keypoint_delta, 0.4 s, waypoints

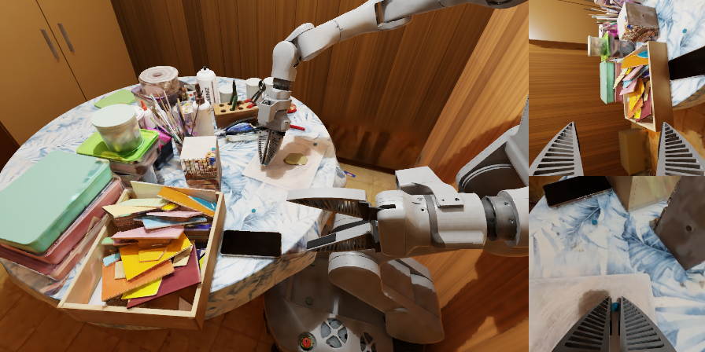R 4 623 702, -19 91 -37, -89 -1 45, 11. L 65 378 271, -92 33 20, 32 94 -9, 118. Camera 668, 0 70 71, 100 0 0

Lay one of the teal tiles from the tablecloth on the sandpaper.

R504521507495499502506500497
